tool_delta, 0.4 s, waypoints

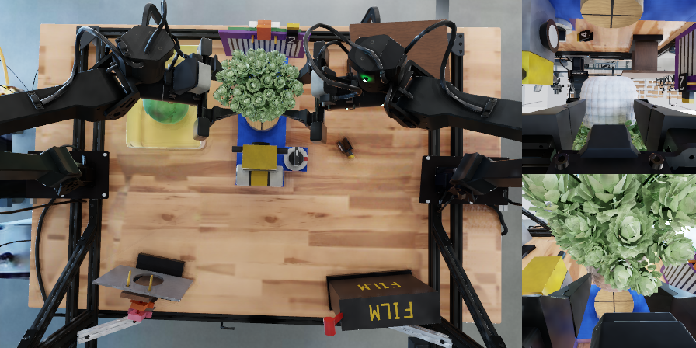R 34 552 167, -92 38 4, 5 0 100, 52. L -50 553 170, 92 40 -3, 2 2 100, 52. Camera 737, -2 100 3, 100 2 0

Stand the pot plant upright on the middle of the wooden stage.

R482503509501500499499 L518504510500499502499
